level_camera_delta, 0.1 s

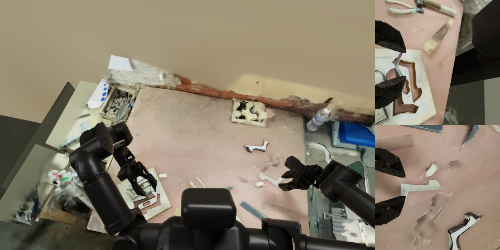R 454 1103 303, -28 94 18, 55 1 83, 39. L -195 1096 246, 48 66 -58, -88 31 -37, 49. Camera 1176, -1 87 50, 100 1 0

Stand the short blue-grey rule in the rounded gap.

R500500500500500500501 L500500500500500500458
